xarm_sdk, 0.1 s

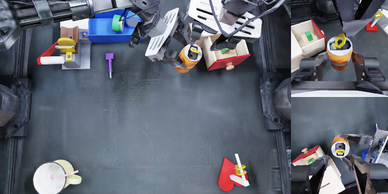R 107 -137 240, -3 17 -99, 27 95 15, 43. L 107 -116 153, -42 -64 -64, -89 43 16, 53. Camera -108 3 744, 18 0 -98, -2 -100 0
right.set_servo_cartesian([107.0, -137.4, 240.0, 171.3, -4.4, 164.5])
right.set_gripper_position(582)
left.set_servo_cartesian([107.4, -116.3, 152.8, 166.1, -48.8, -105.3])
left.set_gripper_position(720)

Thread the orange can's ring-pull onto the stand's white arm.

right.set_servo_cartesian([106.8, -135.7, 236.7, 171.1, -3.6, 164.0])
right.set_gripper_position(598)
left.set_servo_cartesian([107.4, -116.2, 152.8, 166.1, -48.8, -105.2])
left.set_gripper_position(167)
